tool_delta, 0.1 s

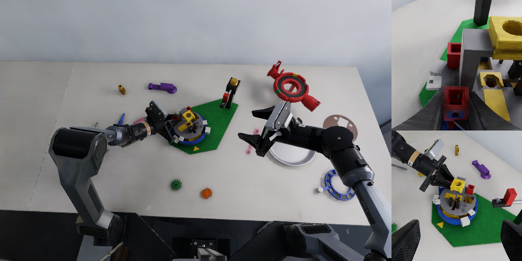R 154 593 293, -74 50 46, 53 1 85, 79. L -87 795 416, 66 52 54, 62 3 -79, 22. Camera 871, 0 91 42, 100 0 0

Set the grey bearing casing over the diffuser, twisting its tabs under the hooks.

R500500500500500500501 L500505501498503497488
